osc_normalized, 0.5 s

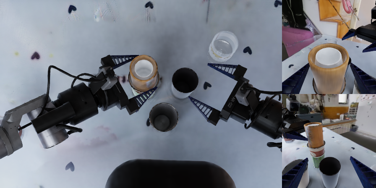R 383 -145 179, 49 86 -12, 87 -49 -1, 103. L 401 5 188, 50 -85 -15, -86 -50 1, 97. Camera 127 8 1145, 22 1 -98, 2 -100 0

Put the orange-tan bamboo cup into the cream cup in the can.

[0.000, 0.000, 0.000, 0.000, 0.000, 0.000, -0.99, 0.003, -0.006, 0.000, 0.001, 0.001, -0.007, -0.99]
